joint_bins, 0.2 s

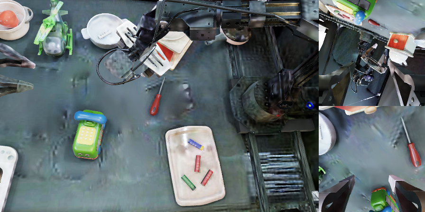R joints -10 8 10 -1 59 -53, 75 -53 136, 5 20 -98, -72 -67 -17, 57. L joints 8 -49 76 36 -10 -55, 13 190 185, 1 -95 -33, 93 13 -35, 61. Camera -253 3 713, 33 -18 -92, -7 -98 17

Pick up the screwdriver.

130 132 135 129 126 105 198 128 128 128 128 128 128 255
